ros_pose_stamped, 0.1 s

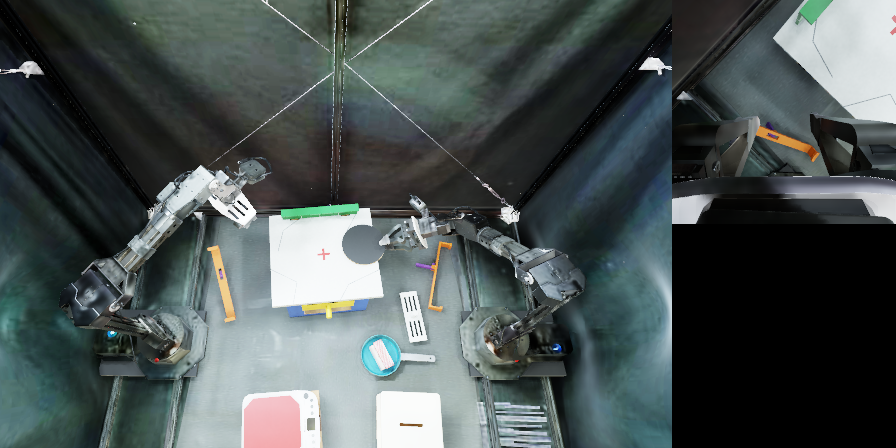R 249 -145 161, -9 90 -42, -2 42 91, 35. L 256 245 306, 13 -12 -98, -67 -75 1, 44. Camera -223 18 1238, 45 -2 -90, 0 -100 2
right_pose: {position: {x: 0.2494, y: -0.1447, z: 0.1608}, orientation: {x: 0.033, y: -0.841, z: -0.539, w: 0.035}}
right_gripper: {position: 0.0352}
left_pose: {position: {x: 0.2556, y: 0.2454, z: 0.3065}, orientation: {x: 0.931, y: -0.355, z: 0.080, w: 0.033}}
left_gripper: {position: 0.0440}

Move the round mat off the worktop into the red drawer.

right_pose: {position: {x: 0.2532, y: -0.1373, z: 0.1586}, orientation: {x: 0.034, y: -0.840, z: -0.541, w: 0.032}}
right_gripper: {position: 0.0340}
left_pose: {position: {x: 0.2558, y: 0.2455, z: 0.3066}, orientation: {x: 0.931, y: -0.355, z: 0.080, w: 0.033}}
left_gripper: {position: 0.0437}
